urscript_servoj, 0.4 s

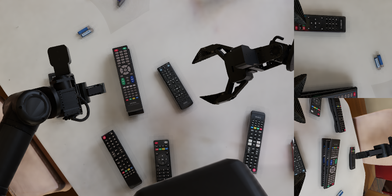R joints -49 -62 95 -87 -39 -20 34, 346 -145 157, 7 82 -56, 100 -8 0, 94. L joints -33 37 -51 -88 103 49 58, 420 164 82, 23 -4 -97, -6 -100 3, 95. Camera 166 35 1224, 16 -5 -99, -28 -96 0
servoj([-0.8573, -1.0895, 1.6616, -1.5185, -0.6815, -0.3465, 0.5947]) # right
rq_move(1) # right
servoj([-0.5677, 0.6488, -0.8948, -1.5382, 1.7928, 0.8553, 1.0172]) # left
rq_move(0) # left

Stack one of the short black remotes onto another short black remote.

rq_move(0) # right
servoj([-0.5846, 0.7237, -0.8577, -1.4487, 1.6828, 0.9476, 0.8302]) # left
rq_move(1) # left
